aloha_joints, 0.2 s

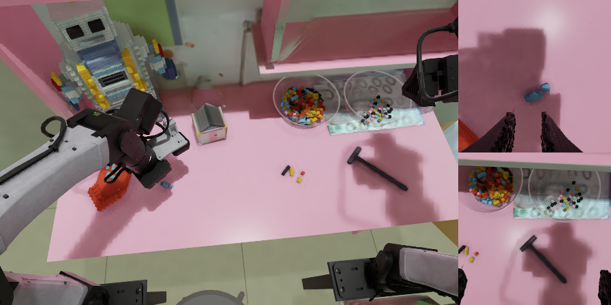R joints -13 77 99 -83 -7 -13, 281 -350 308, 48 1 -88, 2 -100 0, 94. L joints -26 90 61 -51 5 26, 265 163 75, 10 -14 -98, -80 -60 0, 22. Camera 2 24 704, 43 -4 -90, -9 -100 0
[-0.462, 1.578, 1.063, -0.898, 0.081, 0.449, 0.23, -0.224, 1.346, 1.721, -1.452, -0.117, -0.222, 1.00]

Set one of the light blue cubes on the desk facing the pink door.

[-0.475, 1.616, 1.051, -0.890, 0.069, 0.505, 0.23, -0.224, 1.346, 1.721, -1.452, -0.117, -0.222, 1.00]
